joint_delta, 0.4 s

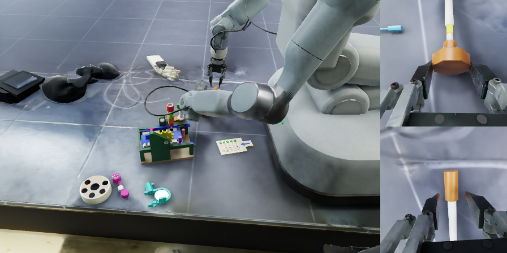R joints -84 34 10 95 161 26 47, 222 -402 47, 4 4 -100, -96 29 -2, 38. L joints 32 -83 49 -53 -4 0 41, 280 -208 28, -20 -70 -69, -96 28 -1, 48. Camera 368 863 873, -1 -76 -65, -100 2 0

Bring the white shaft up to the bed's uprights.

R499555532468438475529501 L500500500500500500500455
